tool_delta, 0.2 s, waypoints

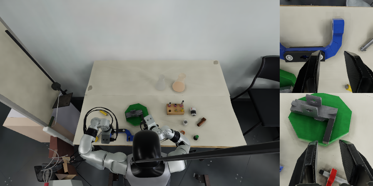R 18 951 367, -38 61 69, 88 -1 48, 29. L -225 979 301, -4 100 -1, -100 -4 3, 31. Camera 1053, -2 85 53, 100 3 0

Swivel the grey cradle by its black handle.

R482497523484498514499 L501500500500500499501
